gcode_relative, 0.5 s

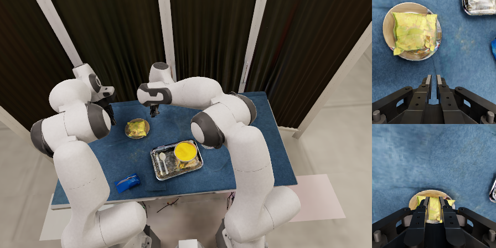R 613 136 125, -4 25 -97, -97 -25 -2, 16. L 582 353 119, -35 -24 -91, -93 -2 36, 8. Camera -155 -12 1101, 57 -2 -82, -8 -100 -3

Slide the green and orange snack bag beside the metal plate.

T1 G91 G1 X-20.2 Y-53.1 Z6.3 A-1.7 B-0.5 C5.5 S15.8
T2 G91 G1 X-12.2 Y12.7 Z22.7 A2.1 B-3.4 C-0.2 S8.5
